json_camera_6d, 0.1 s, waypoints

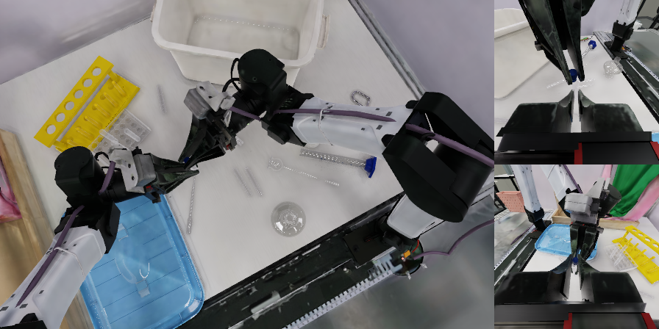R -110 -9 573, -78 62 -11, -62 -76 20, 11. L -112 10 633, 94 -30 14, 32 92 -23, 10. Camera 741, -1 -21 -98
{"right": {"position": [-0.110, -0.009, 0.573], "rotation": [-0.036, -0.226, -0.974, -0.624, -0.756, 0.198], "gripper": 0.011}, "left": {"position": [-0.112, 0.010, 0.633], "rotation": [0.066, -0.261, -0.963, 0.324, 0.919, -0.226], "gripper": 0.010}}

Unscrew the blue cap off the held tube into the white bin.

{"right": {"position": [-0.105, -0.046, 0.541], "rotation": [-0.034, -0.222, -0.974, -0.622, -0.758, 0.194], "gripper": 0.000}, "left": {"position": [-0.150, 0.000, 0.631], "rotation": [0.062, -0.270, -0.961, 0.450, 0.867, -0.215], "gripper": 0.000}}
